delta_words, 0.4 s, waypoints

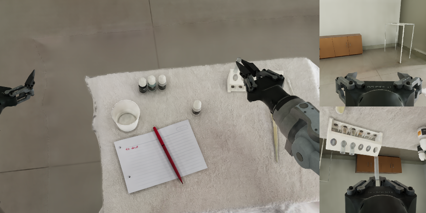R 194 832 514, -40 36 84, -91 -2 -42, 11. L -359 862 523, 15 27 95, 99 2 -16, 102. Camera 957, 0 90 43, 100 0 0

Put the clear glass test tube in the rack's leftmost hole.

R right 5 down 5 away 2 tipaway 1 close 11
